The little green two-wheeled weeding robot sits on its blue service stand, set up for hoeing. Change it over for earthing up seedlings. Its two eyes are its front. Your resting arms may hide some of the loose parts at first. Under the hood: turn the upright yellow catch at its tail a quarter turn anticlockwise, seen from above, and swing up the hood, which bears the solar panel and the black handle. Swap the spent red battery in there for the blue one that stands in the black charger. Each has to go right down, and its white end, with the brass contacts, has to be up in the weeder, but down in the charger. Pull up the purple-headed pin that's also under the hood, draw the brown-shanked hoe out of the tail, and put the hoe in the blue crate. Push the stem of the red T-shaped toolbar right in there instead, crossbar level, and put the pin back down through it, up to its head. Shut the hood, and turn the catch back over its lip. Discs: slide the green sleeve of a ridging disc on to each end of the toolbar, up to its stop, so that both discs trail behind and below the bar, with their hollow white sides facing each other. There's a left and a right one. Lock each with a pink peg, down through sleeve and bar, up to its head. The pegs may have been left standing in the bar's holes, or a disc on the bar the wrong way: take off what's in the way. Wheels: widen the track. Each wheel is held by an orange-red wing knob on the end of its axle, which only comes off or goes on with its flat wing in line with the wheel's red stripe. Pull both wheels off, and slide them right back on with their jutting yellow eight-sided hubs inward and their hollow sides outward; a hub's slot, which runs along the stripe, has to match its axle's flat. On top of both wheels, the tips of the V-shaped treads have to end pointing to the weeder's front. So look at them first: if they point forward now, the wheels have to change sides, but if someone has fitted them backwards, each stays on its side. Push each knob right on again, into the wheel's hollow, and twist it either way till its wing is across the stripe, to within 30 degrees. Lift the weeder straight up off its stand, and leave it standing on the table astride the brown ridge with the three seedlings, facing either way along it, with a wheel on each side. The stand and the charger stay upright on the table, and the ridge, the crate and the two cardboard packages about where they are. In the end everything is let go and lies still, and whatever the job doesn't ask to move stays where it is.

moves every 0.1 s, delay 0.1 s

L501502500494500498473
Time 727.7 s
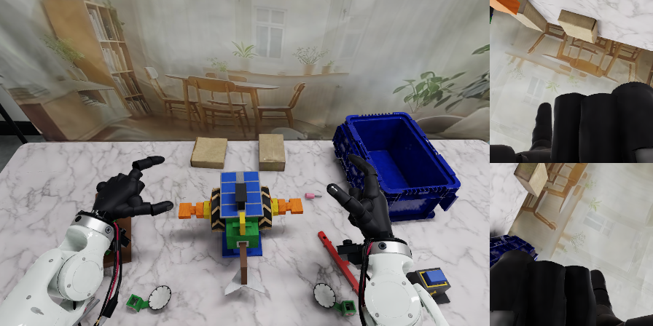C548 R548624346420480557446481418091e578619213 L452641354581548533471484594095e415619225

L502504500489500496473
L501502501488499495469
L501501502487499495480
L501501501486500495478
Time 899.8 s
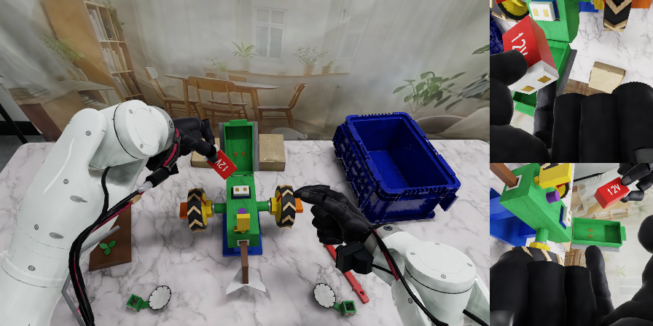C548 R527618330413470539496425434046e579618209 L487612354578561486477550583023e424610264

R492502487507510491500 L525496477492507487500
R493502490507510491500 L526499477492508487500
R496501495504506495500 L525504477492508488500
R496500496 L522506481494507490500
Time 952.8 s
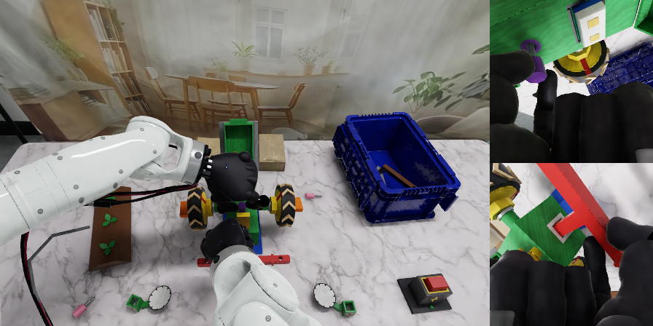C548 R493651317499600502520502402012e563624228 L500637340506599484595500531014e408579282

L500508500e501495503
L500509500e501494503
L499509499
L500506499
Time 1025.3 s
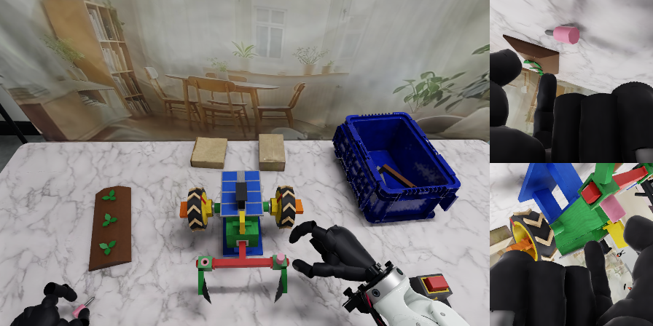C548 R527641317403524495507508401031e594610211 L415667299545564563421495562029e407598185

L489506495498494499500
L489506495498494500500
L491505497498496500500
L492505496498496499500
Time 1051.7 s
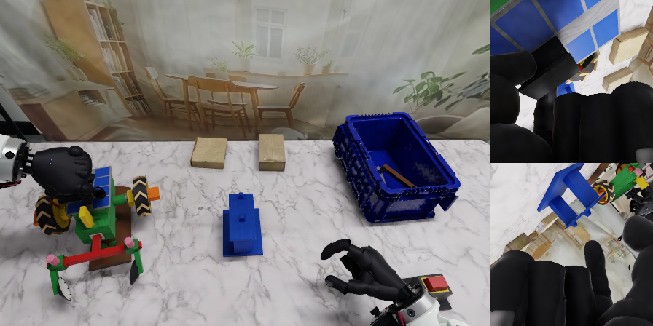C548 R544650313400505494506503400031e606603220 L414638347497600497591504542012e387562268

L500503498
L499502498
hold
hold
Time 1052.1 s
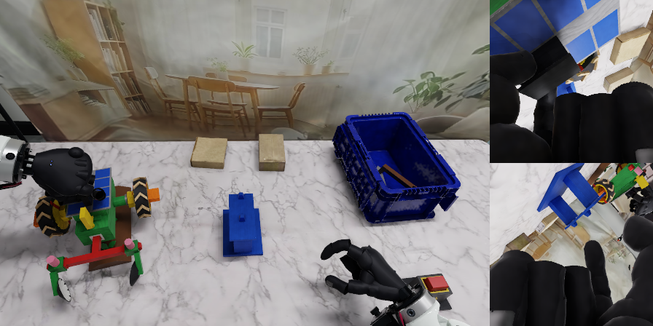C548 R544650313400505494506503400031e606603220 L414639347497600497591504542012e387563268

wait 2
L500506500500501499492
L500511499500502499492
L499515499
L499514500500501500492
L500508500
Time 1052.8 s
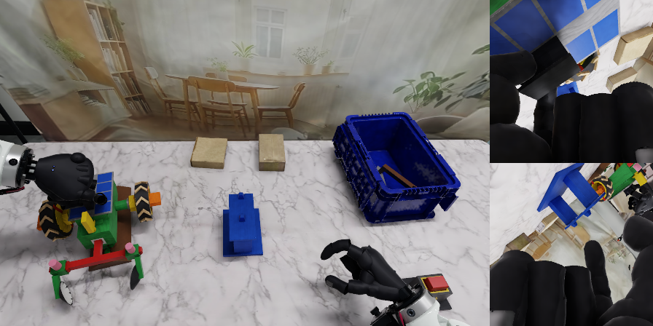C548 R544650313400505494506503400031e606603220 L414643346498600497592503540012e389565269

L500507500
L500507500
L500508500
L500507500
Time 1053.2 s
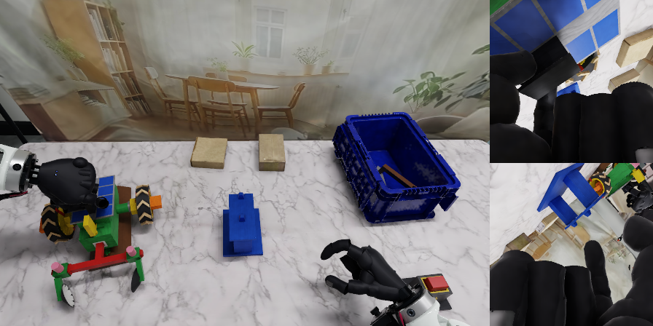C548 R544650313400505494506503400031e606603220 L414646346498600497592504540012e390566270

L500506501
L501505500
L501505500
L500504500
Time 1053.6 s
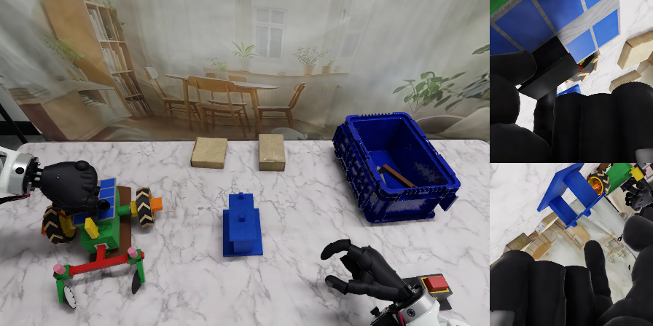C548 R544650313400505494506503400031e606603220 L414648346498600497592503540012e391567271

hold
hold
hold
hold
L500500500500500500534
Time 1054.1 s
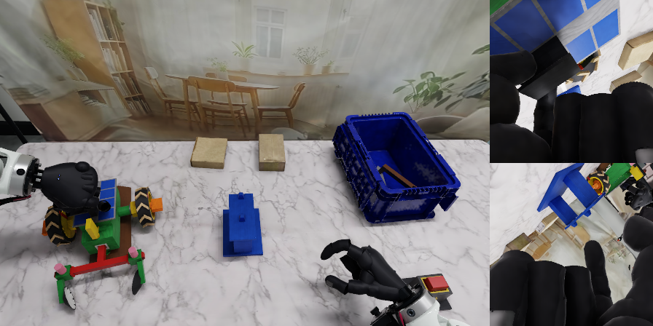C548 R544650313400505494506503400031e606603220 L414649346498600497592503540012e391568271

L500500500500500500534
L500500500500500500520
hold
hold
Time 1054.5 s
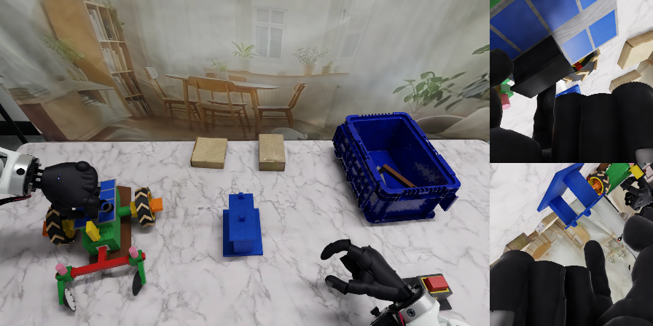C548 R544650313400505494506503400031e606603220 L414648346498600497592503540038e390567271

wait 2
L501486497
L503472494
L498462492
L492460490
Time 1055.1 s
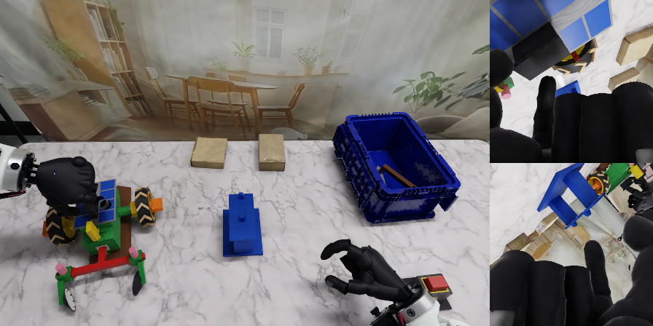C548 R544650313400505494506503400031e606603220 L414640344498600496592503540038e386563266

L483460487
L478459486
L486475492
L496491498
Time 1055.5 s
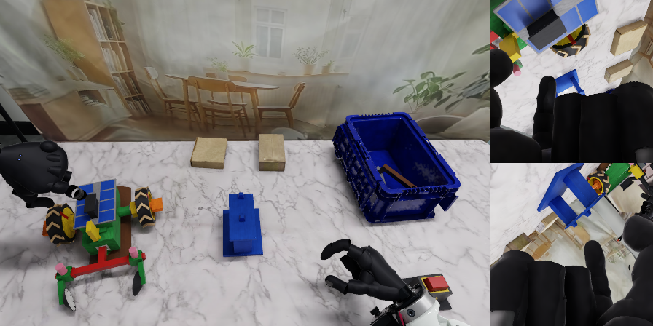C548 R544650313400505494506503400031e606603220 L407626340498600498592503540038e382557260

L501500498
L500501498
hold
hold
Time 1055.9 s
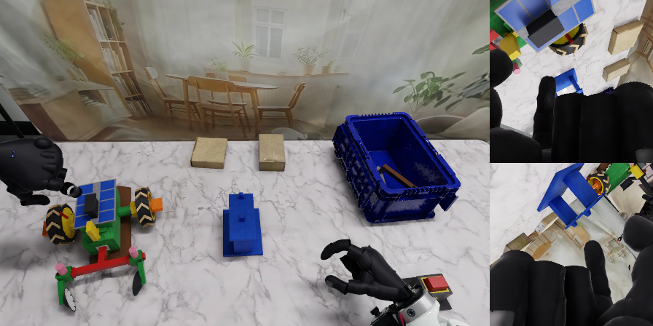C548 R544650313400505494506503400031e606603220 L408626340498600497592503540038e381557259

hold
hold
hold
hold
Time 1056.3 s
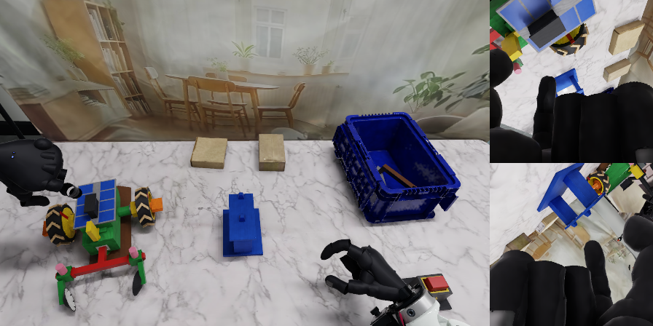C548 R544650313400505494506503400031e606603220 L408626340498600497592503540038e381557259

hold
hold
hold
hold
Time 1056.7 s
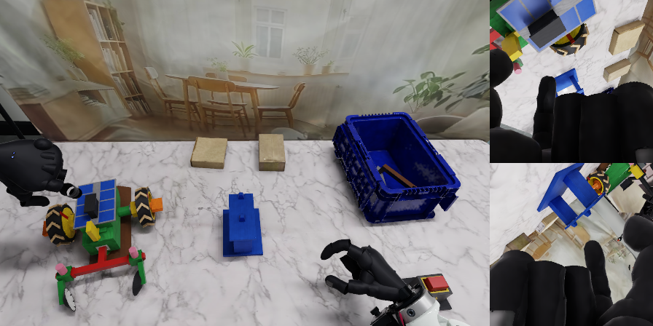C548 R544650313400505494506503400031e606603220 L408626340498600497592503540038e381557259

hold
hold
hold
